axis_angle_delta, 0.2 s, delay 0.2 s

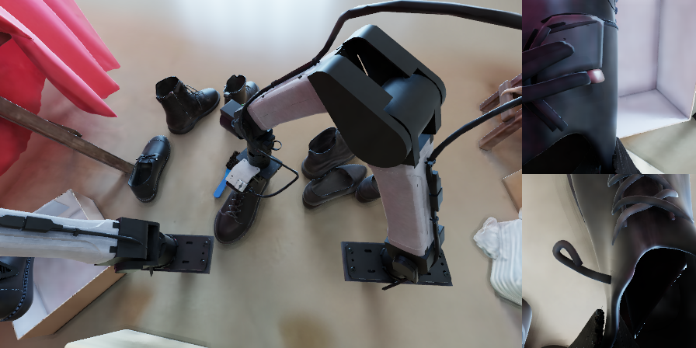R 215 51 122, -10 4 -99, 59 81 -3, 7. L -60 566 193, 13 -21 -97, 62 -75 24, 6. Camera -73 9 705, 46 6 -89, 5 -100 -4

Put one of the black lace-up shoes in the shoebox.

right position: -0.4 -0.3 -0.1; rotation: -0.49 0.81 -0.33 1.4; gripper: 0.0
left position: 0.0 0.0 0.0; rotation: 0.73 0.11 -0.67 0.1; gripper: 0.0
